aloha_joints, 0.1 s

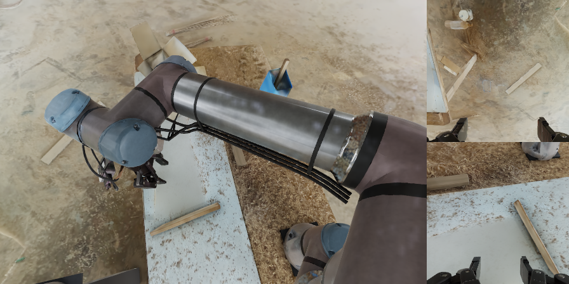R joints 135 -71 90 -85 -100 -29, 285 35 165, -15 -39 -91, -97 24 5, 53. L joints 72 -126 113 -104 -82 -16, 378 432 433, 47 -1 -88, 0 100 -1, 87. Camera 73 -13 773, 41 -17 -89, -21 -97 9
[1.248, -2.197, 1.964, -1.807, -1.430, -0.283, 1.00, 2.359, -1.245, 1.572, -1.488, -1.744, -0.501, 0.60]

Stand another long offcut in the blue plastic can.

[1.248, -2.197, 1.964, -1.807, -1.430, -0.283, 1.00, 2.595, -1.118, 1.520, -1.434, -1.842, -0.455, 0.60]
